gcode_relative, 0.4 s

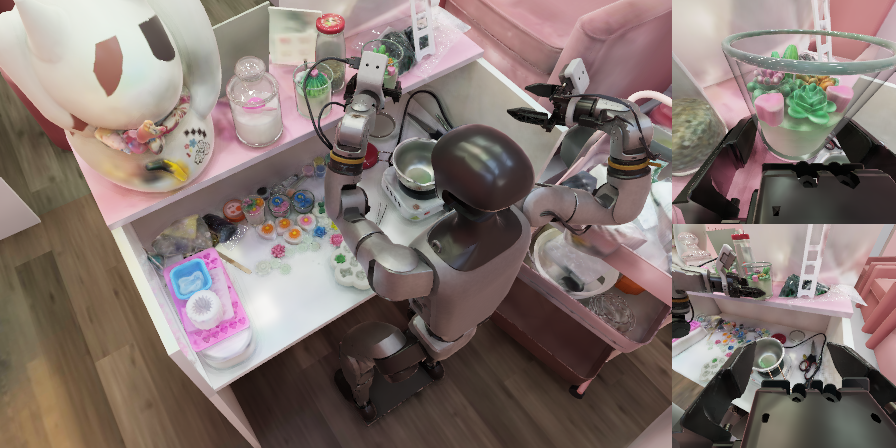R 165 -280 331, 88 36 -31, 36 -93 -5, 82. L 388 -95 304, 62 -73 -28, -76 -65 1, 78. Camera -235 423 1005, 45 -30 -84, -55 -84 1

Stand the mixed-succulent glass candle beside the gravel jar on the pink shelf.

T2 G91 G1 X10.5 Y-3.8 Z-8.5 A0.2 B0.7 C2.5 S37.6
